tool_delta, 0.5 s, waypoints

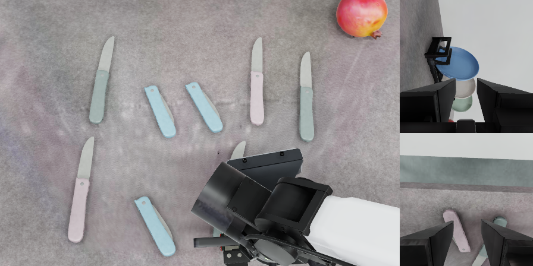R 90 686 152, 2 99 17, -100 3 -5, 34. L -317 582 358, 36 0 93, 0 -100 1, 26. Camera 723, 2 91 41, 100 -2 0

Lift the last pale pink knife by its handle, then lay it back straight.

R504473508497500492501 L499497500501500498501
